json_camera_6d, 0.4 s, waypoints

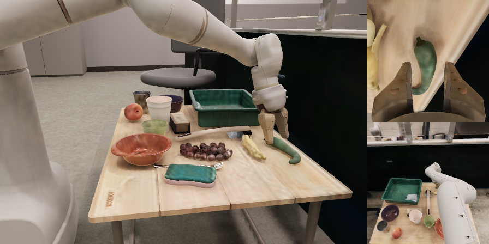R 293 47 843, 25 96 9, 90 -26 35, 49. Camera 361, 0 -94 -33
{"arm": {"position": [0.293, 0.047, 0.843], "rotation": [-0.357, 0.003, 0.934, 0.901, -0.264, 0.345], "gripper": 0.049}}

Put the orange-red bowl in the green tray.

{"arm": {"position": [0.224, 0.015, 0.809], "rotation": [-0.480, -0.052, 0.875, 0.831, -0.346, 0.436], "gripper": 0.050}}
